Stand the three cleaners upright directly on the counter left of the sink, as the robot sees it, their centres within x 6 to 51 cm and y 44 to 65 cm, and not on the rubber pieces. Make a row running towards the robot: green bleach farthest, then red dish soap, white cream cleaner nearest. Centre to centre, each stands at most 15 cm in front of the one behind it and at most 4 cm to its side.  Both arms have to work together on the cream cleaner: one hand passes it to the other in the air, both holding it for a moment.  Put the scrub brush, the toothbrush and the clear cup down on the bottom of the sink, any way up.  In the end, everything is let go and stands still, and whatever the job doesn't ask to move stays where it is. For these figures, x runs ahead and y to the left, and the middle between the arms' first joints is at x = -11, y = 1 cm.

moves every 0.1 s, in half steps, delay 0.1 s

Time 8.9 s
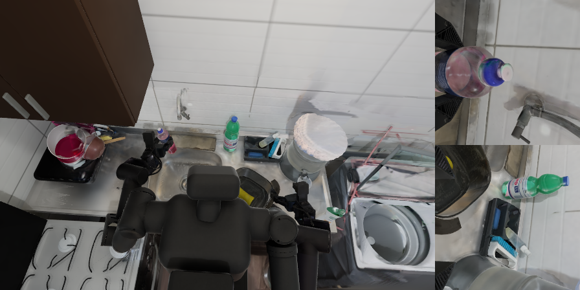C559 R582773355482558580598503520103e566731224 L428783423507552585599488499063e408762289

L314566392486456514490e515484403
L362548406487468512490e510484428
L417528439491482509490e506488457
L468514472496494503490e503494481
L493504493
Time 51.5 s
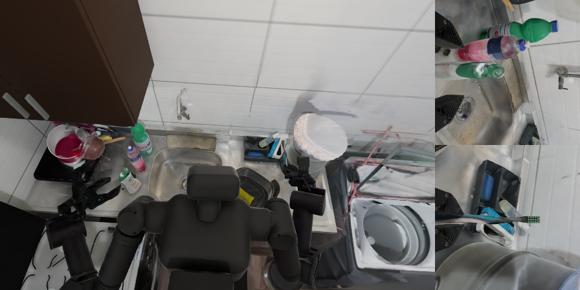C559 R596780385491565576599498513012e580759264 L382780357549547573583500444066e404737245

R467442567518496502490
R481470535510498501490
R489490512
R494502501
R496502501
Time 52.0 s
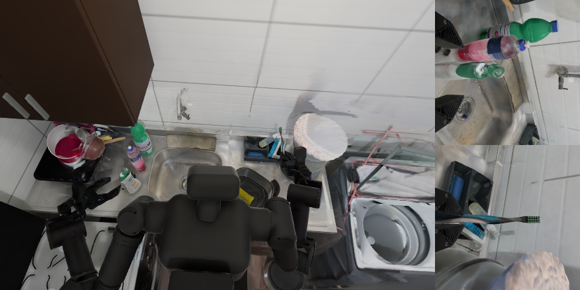C559 R591771396490556582599497514012e579762272 L382780357549547573583500444066e404737245

hold
hold
hold
hold
hold
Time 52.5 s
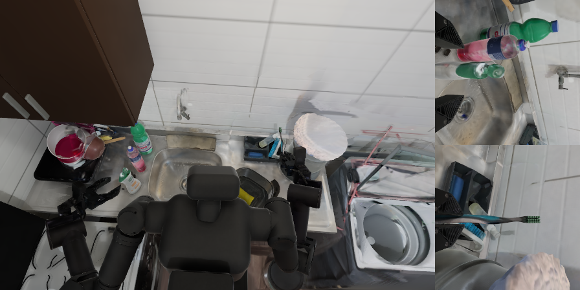C559 R591771396490556582599497514012e579762273 L382780357549547573583500444066e404737245

R494504503e498500502
R479514509499496504490e497504508
R458528520495492509490e493506519
R434538531494488513490e490510532
R409548541492484515490e485512538
R385558544492480517490e482512545
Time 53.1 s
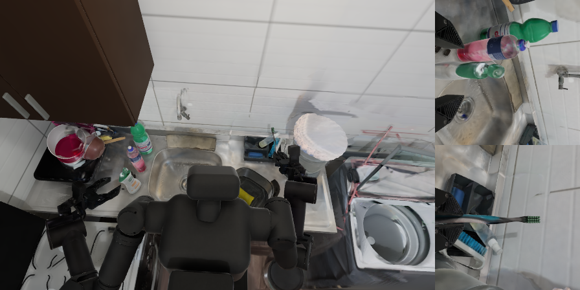C559 R581778401482558579598504520012e578763277 L382780357549547573583500444066e404737245

R363562545490476517490e479512549
R342568540488472516490e476512558
R323566536486468514490e473510564
R310568524486466512490e471506569
R304566511485462508490e471502571
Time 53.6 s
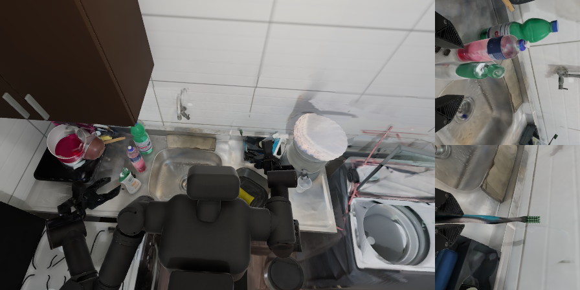C559 R543796410456562565589520541012e572766290 L382780357549547573583500444066e404737245

R299568493484460502490e470498573
R305568478485458496490e468494573
R317572461487456492490e467492571
R340576449488456486490e469488569
R367580442491458481490e471484567
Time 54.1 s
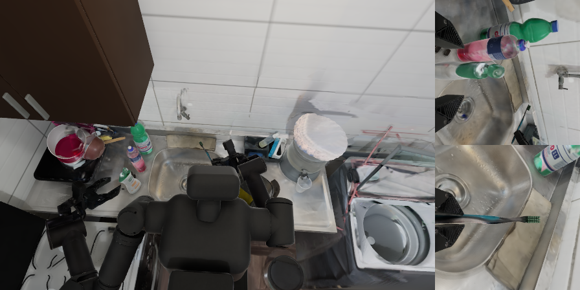C559 R495815404439571536570526566012e565765307 L382780357549547573583500444066e404737245

R397584440493460477490e472482562
R427588437494462473490e472480560
R456586445498464468490e473478556
R484582456500468468490e477476552
R508576469502472467490e478476545
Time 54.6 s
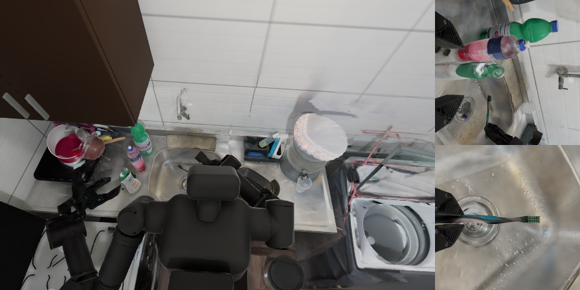C559 R475838388450586512549517585012e558761321 L382780357549547573583500444066e404737245

R526568480504476467490e481478539
R535558491506478471490e485480534
R540546500507482475490e488482528
R541536506505488479490e489484524
R529522508504490485490e490488517
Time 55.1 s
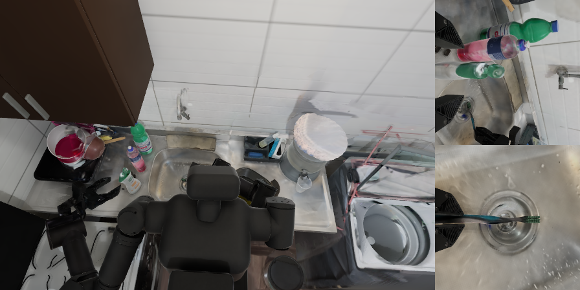C559 R483854384471596507535504593012e555756330 L382780357549547573583500444066e404737245

R515510508503494490490e491492511
R503502506e493496507
R497498505
hold
hold
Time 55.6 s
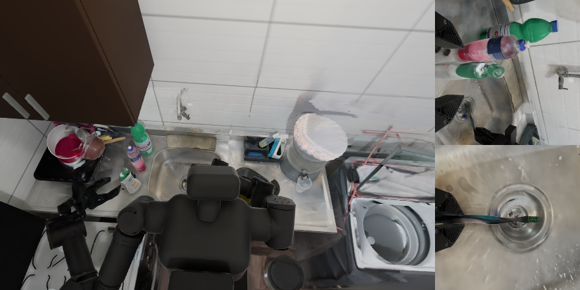C559 R486857385477597507532500595012e553754332 L382780357549547573583500444066e404737245

hold
R498498500500500500540
R500498500500500500540
R500498500500500502540
R500498500500500502540
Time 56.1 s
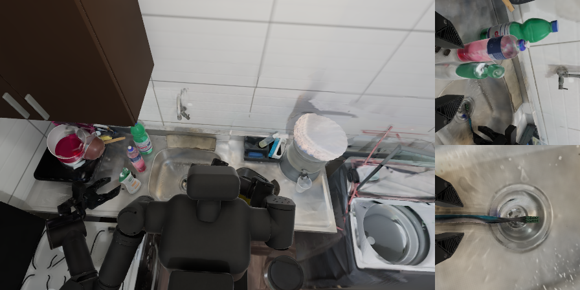C559 R486856385477597507532500595042e554754332 L382780357549547573583500444066e404737245

R504480501500500500540
R506460501500500502540
R510434503503502508530
R520420501506502511517
R524402499508502515507e590490492
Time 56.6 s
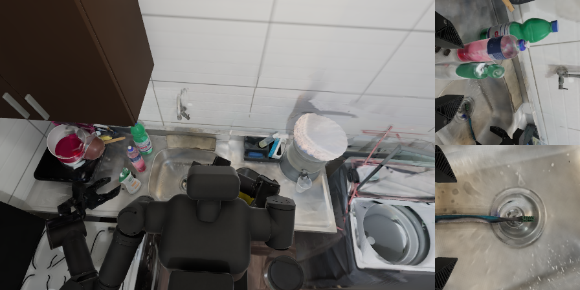C559 R488847385474596509533500595099e561754332 L382780357549547573583500444066e404737245

R527392494508502517500e591486487
R531384502508502517500
R528386500509504519500
R528386496509504519500
R531388494508504517500
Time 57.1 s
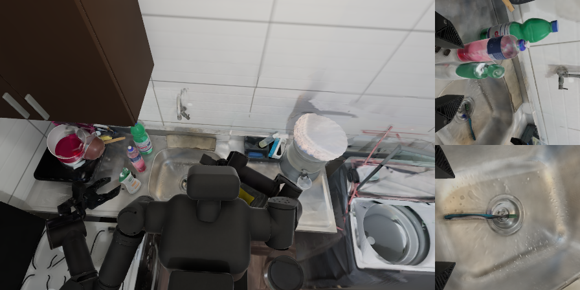C559 R494819384460590516535499594103e580751328 L382780357549547573583500444066e404737245

R530386496508502517500
R530386496508502517500
R526402498508504515500
R522418499506504513500
R514456496503502508500e525486494
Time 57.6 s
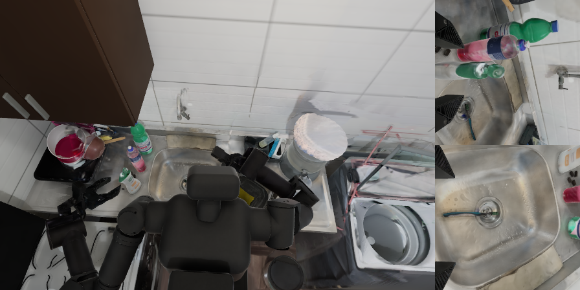C559 R501793382448583522537498593103e592748322 L382780357549547573583500444066e404737245

R508486501e516486502
R505498505
hold
hold
hold
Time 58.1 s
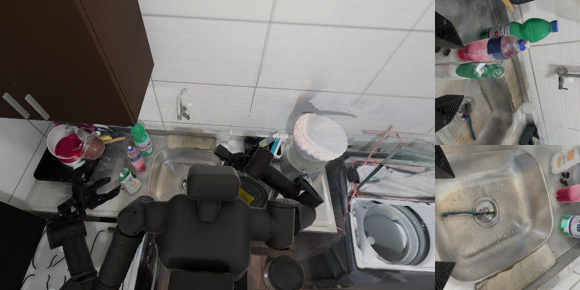C559 R502789382447581524538498592103e595747320 L382780357549547573583500444066e404737245

R498498500e502500498
R497492506501504506500e498508488
R494484515504508514500e496518472
R495476523505514520500e494528456
R503474524503520524500e490536443
R519472534506526527500e488540425
R546478540508532525500e487540409
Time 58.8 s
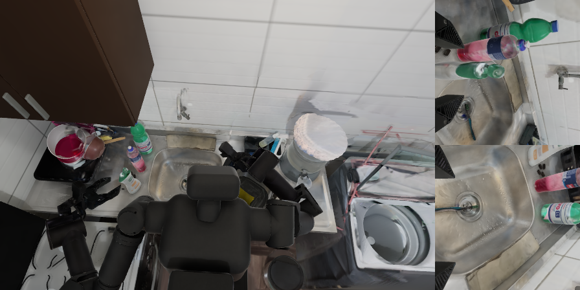C559 R502783388438571534549501587103e593752311 L382780357549547573583500444066e404737245

R574488538507536523500e486534397
R603498532507540519500e484528387
R636514522506546511500e483518377
R664524506505548503500e482506371
R688534486504548497500e484494367
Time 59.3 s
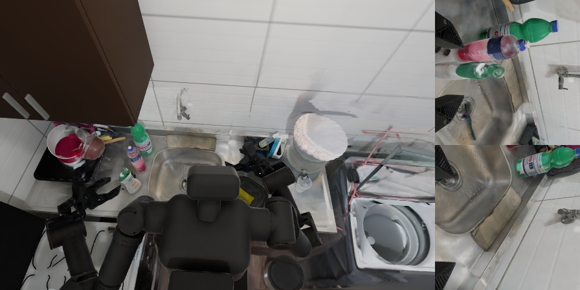C559 R527780398445558561575503566103e590758285 L382780357549547573583500444066e404737245

R701538462503546490500e484480367
R706540439500544482500e485468373
R699534422497538476500e486458383
R689524409494534473500e486450395
R669514406492528473500e487446407
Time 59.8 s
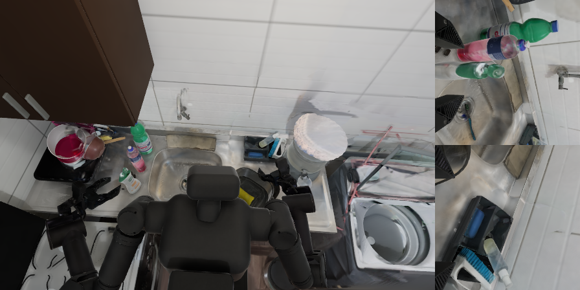C559 R576787387480560577594489533103e586752255 L382780357549547573583500444066e404737245

R643504412492522473500e489448423
R616498421492516475500e489452437
R582496438495510480500e491462453
R547496461496506488500e494476473
R520500481e499490490
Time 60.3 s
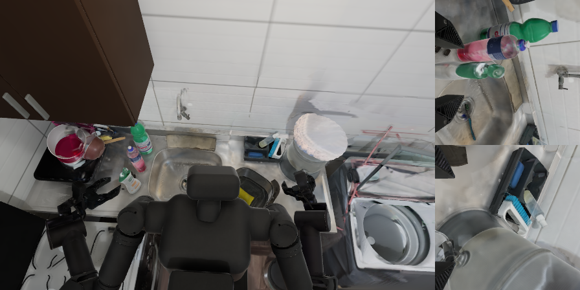C559 R606787369504565576593471520103e584742239 L382780357549547573583500444066e404737245

R505500495
R504500497
R504500497
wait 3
R515510494497502505500e498504502
R548532479492510515500e493516509
R582552463492520529500e484526518
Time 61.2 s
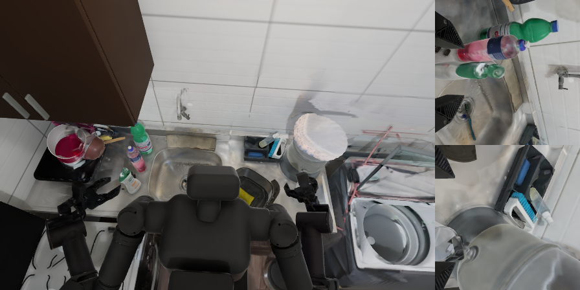C559 R609789366504567574594473519103e583741238 L382780357549547573583500444066e404737245

R592556453493524537500e481532523
R583546454497524537500e483530525
R552524471502516526500e488522518
R525508489501508510500e495510509
R506500501
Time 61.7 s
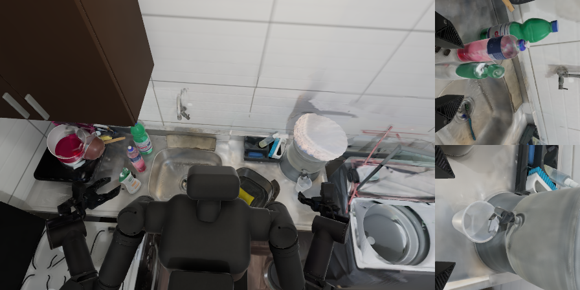C559 R626800356497571571600500505103e580747243 L382780357549547573583500444066e404737245

hold
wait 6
R501520520e506510517
R501564563500500502500e515532552
R495594596e521544582
R488576586e518536572
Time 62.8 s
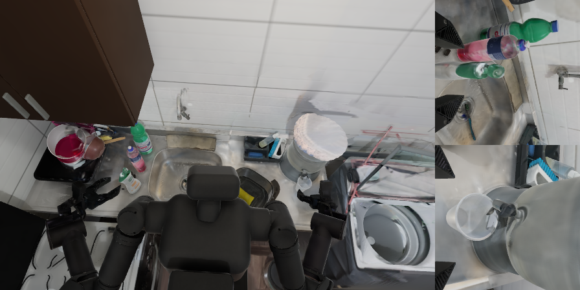C559 R627808364498571571600500503103e581751248 L382780357549547573583500444066e404737245

R490532546e509516537
R500506512
hold
hold
hold
R502500500500500498460
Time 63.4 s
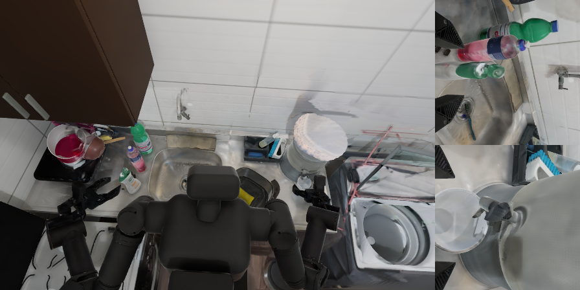C559 R625815372496570571600501504103e583755256 L382780357549547573583500444066e404737245

R502500500500500498460
R500498500500500498460
R500498500500500498460
R500500500500500500460
R500500500500500500460
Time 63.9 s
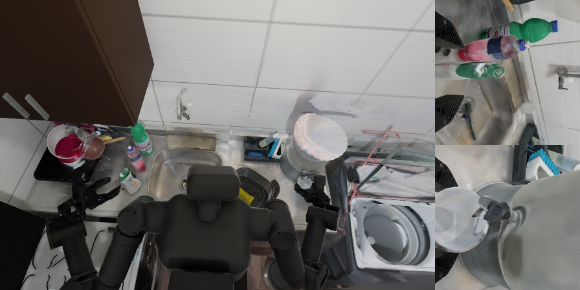C559 R626815372497570571600500504070e583754256 L382780357549547573583500444066e404737245

R501498496492500497460e522488499
R503494492483500494490e533484504
R503492492481498491490
R502492498491498493490
R500494500493498495490
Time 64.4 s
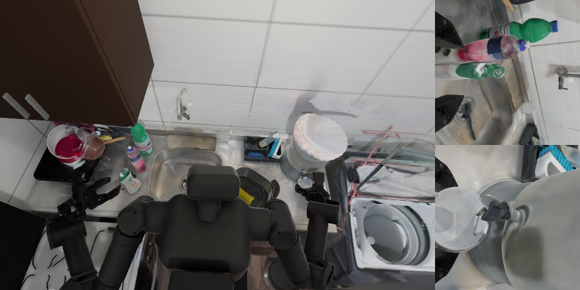C559 R626814370500577563600497504070e588752257 L382780357549547573583500444066e404737245

R503498494489500495490
R505494495487500494490
R505494495487500494490
R504494497491498493490
R503496495493498495490
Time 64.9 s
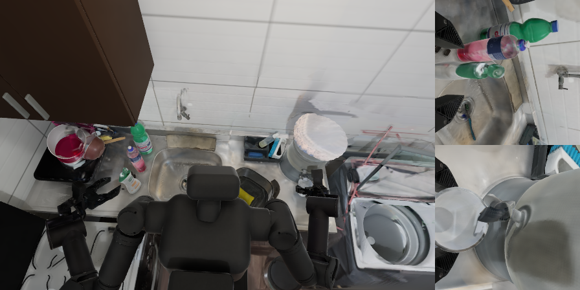C559 R627814368504584555600493504070e593751259 L382780357549547573583500444066e404737245

R503498492493500495490
R505498491491500495490
R503498492492500497490
R505496495494500497490
R505496493493498495490
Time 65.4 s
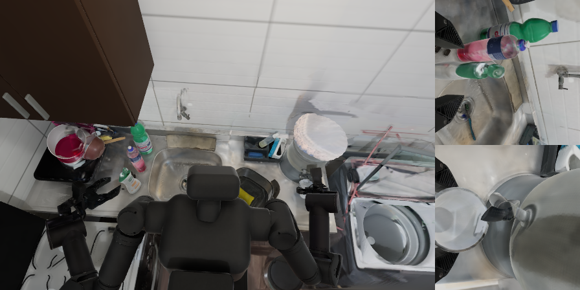C559 R628814366507587548599490505070e596749261 L382780357549547573583500444066e404737245

R505496493493498495490
R503498494
R503500492
R505500489
R507498491
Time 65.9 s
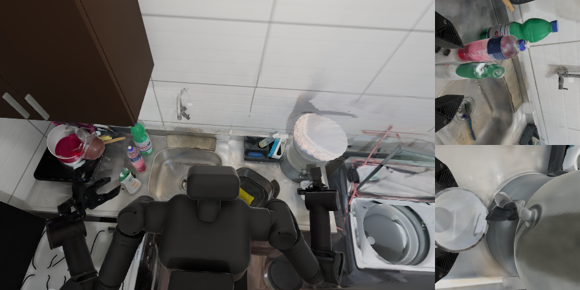C559 R629814364508589545599487506070e598748261 L382780357549547573583500444066e404737245

R507498491
R505498489
R505500489
R505500489
R507498489
